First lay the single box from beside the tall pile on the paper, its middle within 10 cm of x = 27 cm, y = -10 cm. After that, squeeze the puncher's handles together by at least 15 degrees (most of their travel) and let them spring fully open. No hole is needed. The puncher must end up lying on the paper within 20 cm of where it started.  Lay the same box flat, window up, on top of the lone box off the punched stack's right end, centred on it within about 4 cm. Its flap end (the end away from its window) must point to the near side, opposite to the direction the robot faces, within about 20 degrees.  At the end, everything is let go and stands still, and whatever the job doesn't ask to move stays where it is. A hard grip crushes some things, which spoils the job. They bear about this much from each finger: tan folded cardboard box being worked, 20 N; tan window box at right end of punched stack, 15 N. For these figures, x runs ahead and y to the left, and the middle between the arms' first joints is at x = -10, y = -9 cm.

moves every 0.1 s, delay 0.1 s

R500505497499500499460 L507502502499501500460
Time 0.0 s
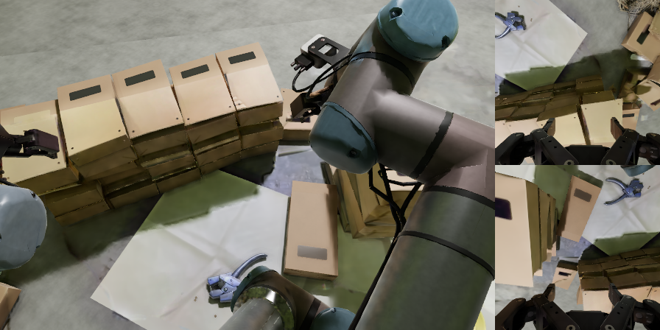C554 R533618367491588547402500481088 L397622343492589545402501481088

R501509494499501498460 L514504503498502501460
R502521487497502496460 L531508507497505502460
R503531481497502495490 L545512510495507503490
R504546473495503492460 L565516513493510505460
R504557466494504490467 L580519515491512506460
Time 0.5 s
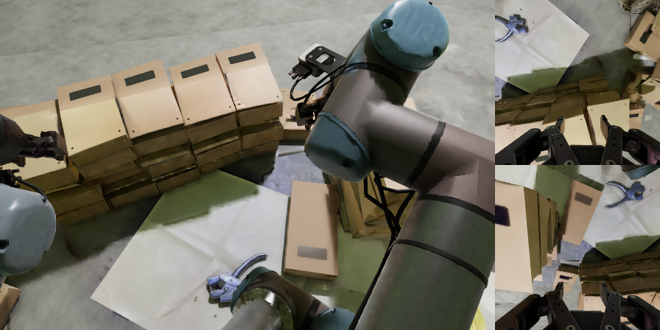C554 R534623364494589545402503482056 L404623344492590543401499484054

R504567460493505487482 L592522517490514507460
R504574457493506486482 L600522518489515507460
R503578455494506484488 L604522518489516508464
R503580454494506483500 L607522518489516508478
R502581453494506482500 L608522518489517507491
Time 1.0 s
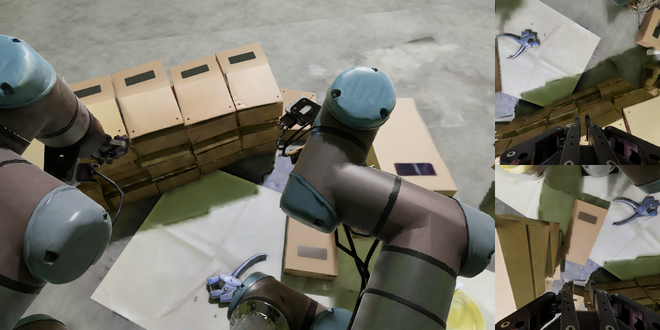C554 R534643353508592538402514486030 L431630348491593535400491499009

R502581453494506482500 L609523518489517507493
R501579453494506482500 L608524519489517506500
R501577454495506482500 L608525519489517505500
R500573455495506482500 L607528521488516504500
R500570456495506483500 L607530522488516503500
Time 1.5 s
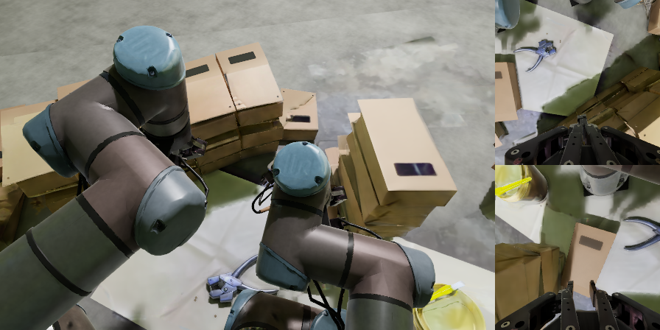C554 R534667338527592530405531491030 L463637353490596526403485518001

R499564457494506484500 L605533526488516501500
R499559459494506485500 L604536528489516500500
R499551462493506486500 L601541532489516498500
R498544464493506488500 L598545535489516497500
R498534467492506490500 L594551538490515495500
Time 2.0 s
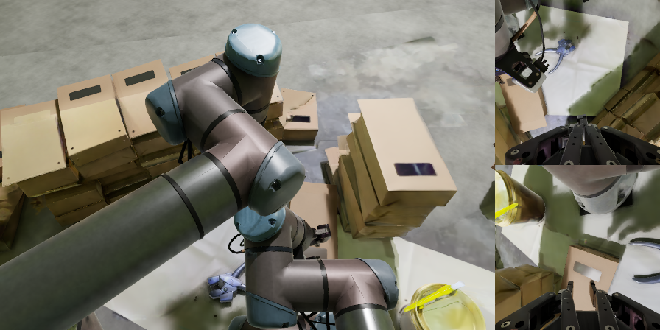C554 R533686326543588521411545494030 L494647360491598515407486535001

R498527469491506492500 L591555541490514493500
R497518473490506494500 L586560544491513491500
R497512475490506495500 L583563546491512490500
R497507478490506497500 L577567549492511488500
R496502481490506498500 L573571550492511487500
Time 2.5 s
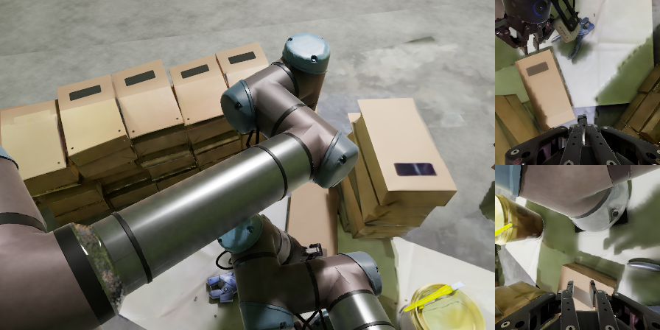C554 R532694317550586510414551495030 L522663371500600505413497549001

R497501484490506500500 L566573549493510487500
R496501487491505501500 L559574547494509487500
R497504490492505501500 L548570540495507489500
R497508493493504501500 L538565533496505491500
R498512496495503501500 L526553524497504493500
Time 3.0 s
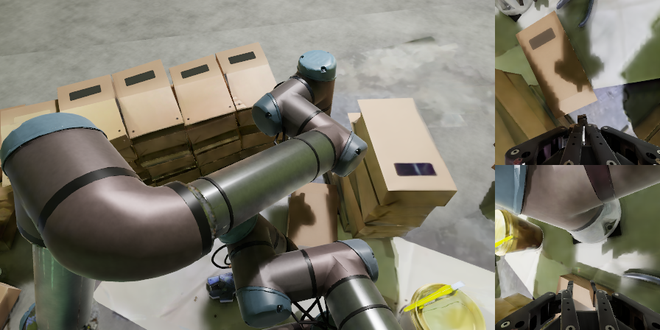C554 R531695312550586498414550495030 L541685384512599497419512557001

R499514497497502501500 L517543516498502495500
R499512499 L510529510499501497500
R500509499 L506518506
R500505500 L503510503
R500503500 L502505502
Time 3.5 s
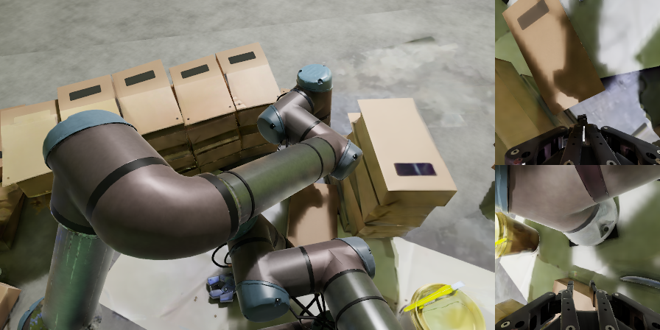C554 R530698311550587495413549495030 L547696389517598495421517559001

L501503501
L500502501
hold
hold
hold
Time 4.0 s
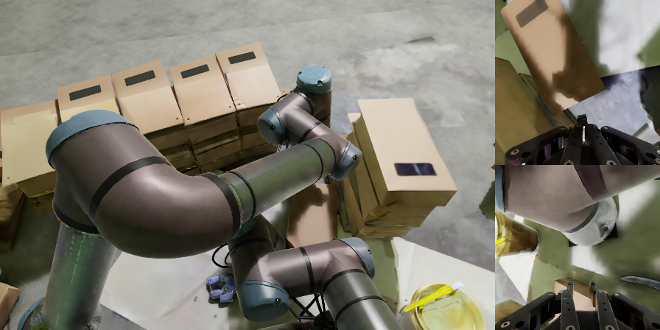C554 R530699311549587494413549495030 L547698389517598495421517559001

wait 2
R501504500 L501504500
R501509500 L501509500
R503519500 L502519499
R504529501 L502529498
R504533503 L502534495
R505534505500499500500 L502535493
R504528506 L501529492
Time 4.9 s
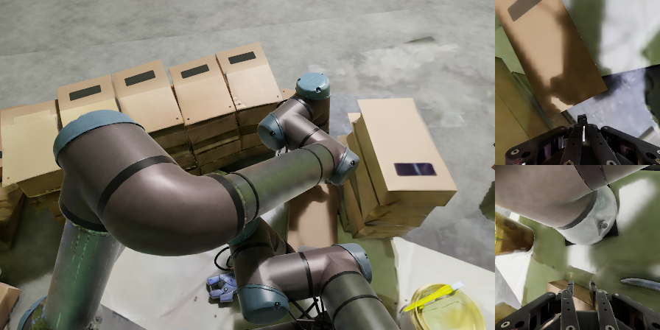C554 R531705312549587494413549495030 L548703389517598495421517559001

R503522507 L500523492
R502514505 L500516493
R502508504 L500510495
R501504502 L500506496
R501502501 L500504497
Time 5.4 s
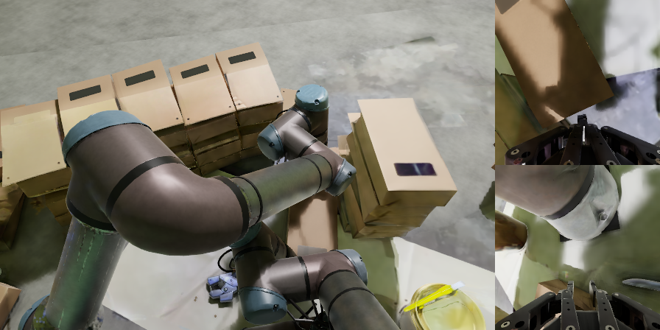C554 R532711313549587495413549494030 L548709388518598495421517559001

L500502498
L500502498
hold
hold
hold
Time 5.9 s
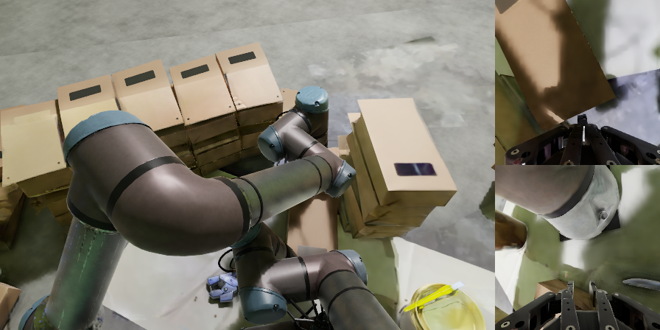C554 R532712313549587495413549494030 L548710387517598495421517559001

R500500501 L499500499
R500500502
R500500503
R500499503
R500499504 L500498499
R500499504 L500498499
R501499504 L500498499
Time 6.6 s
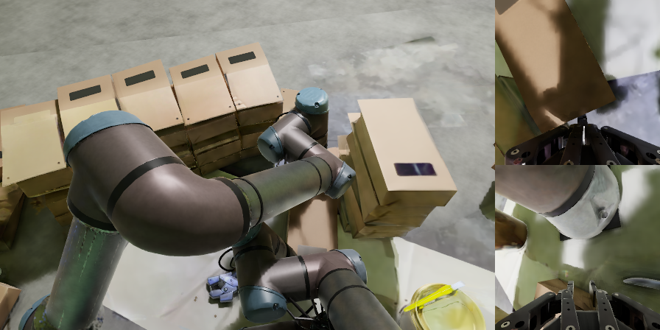C554 R532712314549587495413549494030 L547711386517598494421517559001

R501499504 L500498499
R501499504
R500499504
R500499503
R500499503
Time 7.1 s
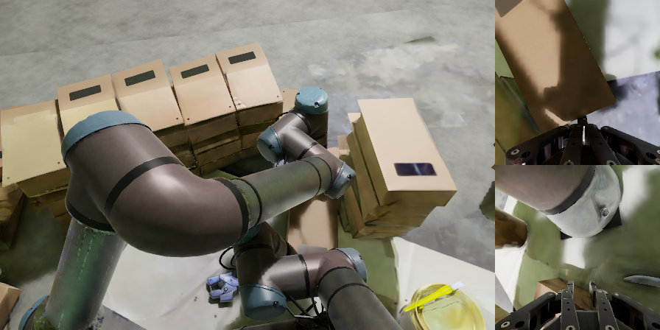C554 R533712315549587495413549494030 L547710386517598495421517559001

R500499502
R500499502
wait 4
L500500499
R500498501 L500499499
R500496501 L500497499
R500493501 L500494499
R499489500 L500490499
R499486500 L499487499
R498483498500498500500 L495483497500498500500
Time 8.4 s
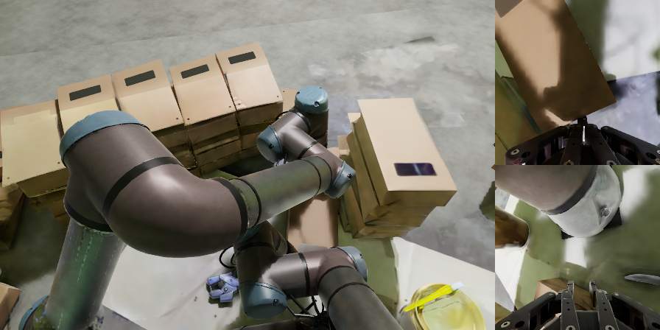C554 R533710315549587494413549494030 L547709386517598495421517559001

R496480496500497500500 L491481496
R496483496500496500500 L489483496500497500500
R496487495500497500500 L488488496500497500500
R497491496501497500500 L489492496500497500500
R497494497 L490495497
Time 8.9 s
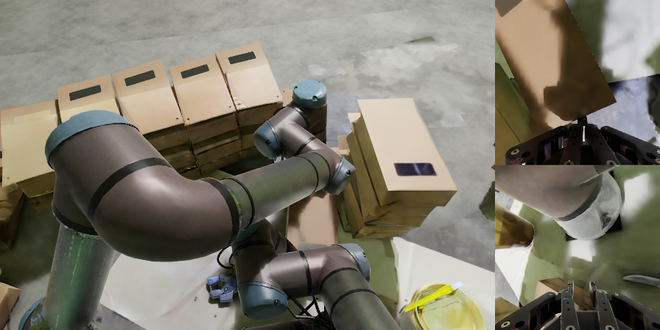C554 R532706314549587495413549492030 L545704386518598496420517557001

R497495497501498500500 L491496497
R498496498 L493497498500498500500
R498496498500498499500 L493498498
R498497498 L494498498
R498497498 L495498499499498500500
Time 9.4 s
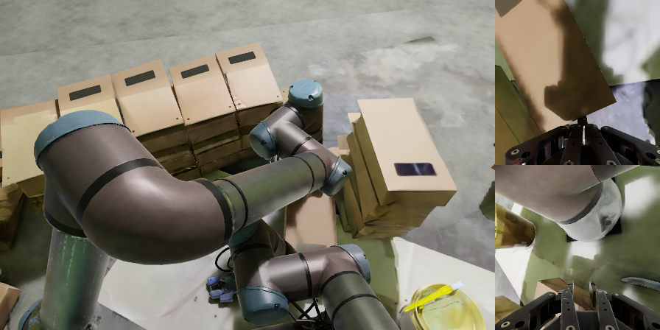C554 R531704313550587497414549490030 L543702385518598496419517556001

R499497498 L495499499
R499497498501499500500 L495499499
R499498498 L495499499
R499498499501498500500 L495499498
R499498499 L495499498500499500500
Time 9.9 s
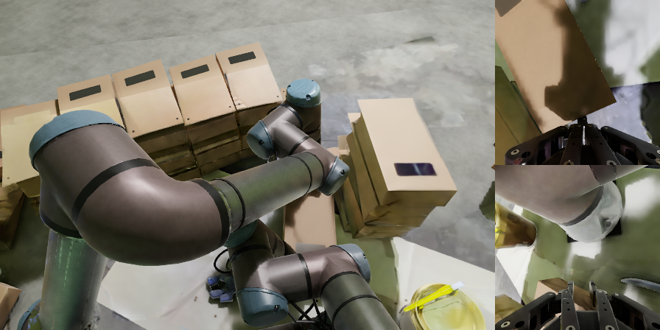C554 R531703313550586498414550489030 L541702385518598496418517554001

R499499498 L496499498
R499499498 L496498498
R499499498 L496499498500498500500
R499498498 L496499498
R499498498 L496499499
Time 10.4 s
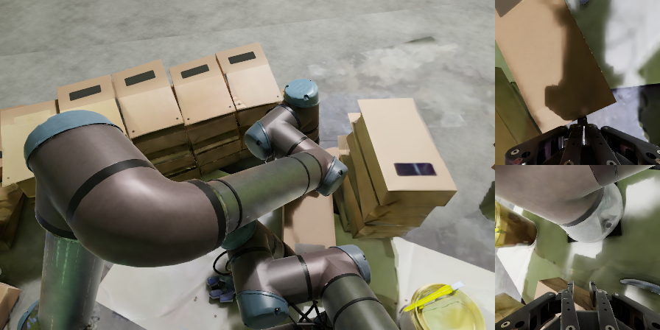C554 R530703312550586498414550488030 L540701384518598497417517554001

R499499499 L497499499
L498499500
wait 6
R498498498500497500500 L493499498500498500500
R497497496500496500500 L488498496500497499500
R495495494500494500500 L483497494500496499500
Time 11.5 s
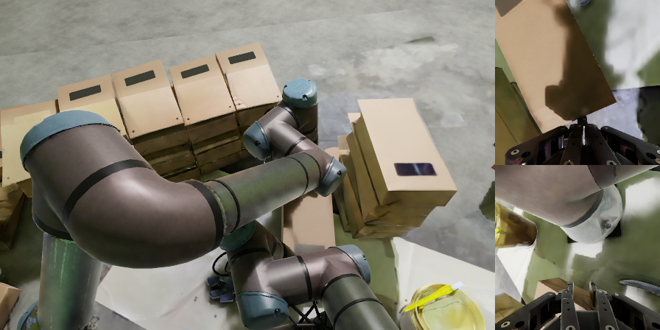C554 R530703312550586499414550488030 L539701384518598497417517552001

R495495494500494500500 L483497494500496499500
R495496493500494500500 L481496493499495499500
R494496493500494499500 L480496493499495499500
R494496492500494499500 L479496492499494499500
R494496492500494499500 L478496492500494499500
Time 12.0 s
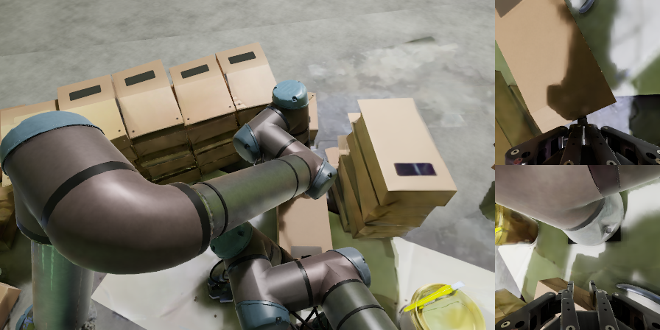C554 R529702310550586501415550483030 L534700383519598498414518549001

R493496492500494499500 L477497492500493499500
R493496492500493500500 L477497491500493500500
R493496492501493500500 L476497491500493500500
R495496493501495500500 L482498493500495500500
R495497494501495500500 L482498493500495500500
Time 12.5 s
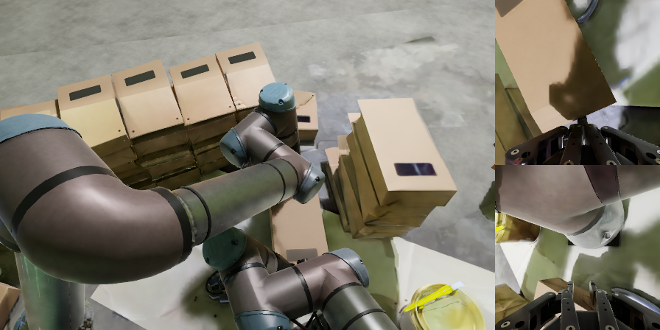C554 R527701308551586505417550477030 L527699380520598499411518543001

R495497493501495499500 L481498493500495499500
R494497493500494499500 L480498492500495499500
R494497493500494499500 L478498492500494499500
R494497493500494499500 L477498491500494499500
R493497493500494500500 L477497491500494499500
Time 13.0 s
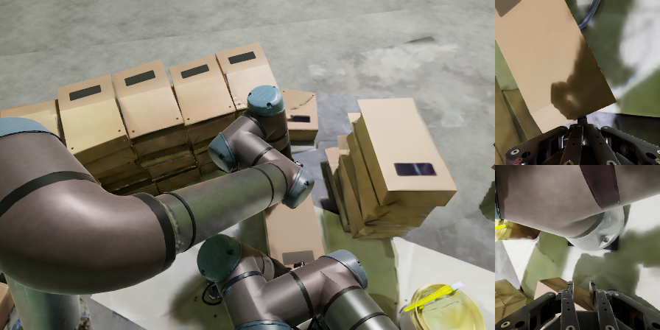C554 R525700306551586508419551472030 L521698378520598500409519538001

R493497492501494500500 L477497491500493499500
R493497492501493500500 L477498491500493500500
R493497493501493500500 L477498491500493500500
R493497493500493499500 L477498490500494500500
R494497493500493499500 L477498490500494499500
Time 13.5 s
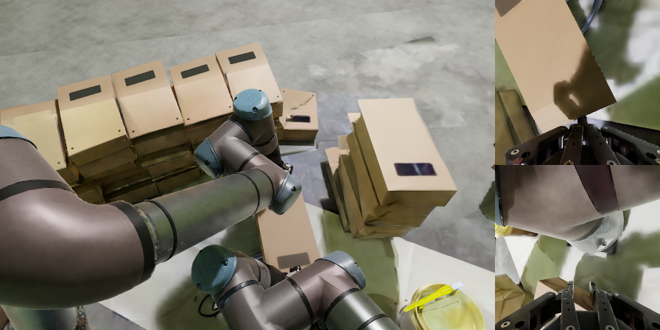C554 R523699303551585511421551467030 L515697376521598502407519532001

R494497493500494499500 L477498490500494499500
R494498493500494499500 L477499490500494499500
R494498493500494499500 L477499490499493499500
R493498493500494499500 L477499490499493499500
R493498493500494499500 L477498490499493499500
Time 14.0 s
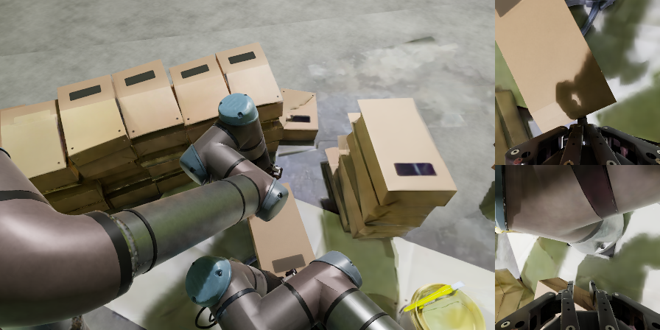C554 R521699302551585515424552462030 L508697373521598503405520526001

R493498494500493499500 L478498489500494499500
R493498494500493500500 L478498489500494499500
R494497494500493500500 L478499489500494499500
R494497494500493500500 L478499489500494500500
R493497494501494500500 L477499489500493500500
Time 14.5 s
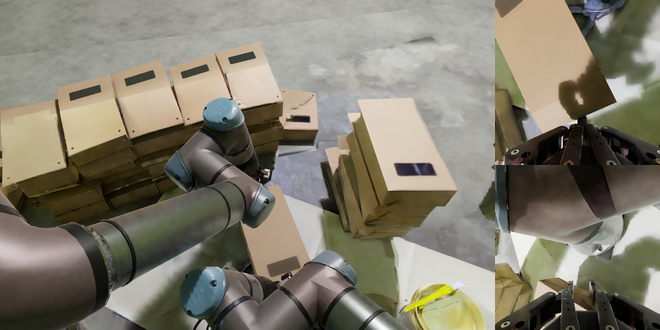C554 R519698300550585518427553457030 L501696370522597505404521519001

R493497494501494499500 L477499489500493500500
R493497494501494499500 L477499489500493499500
R493498494500494499500 L478499489500494499500
R493498494500493499500 L478499489500494499500
R493498494500493499500 L478499489499494499500
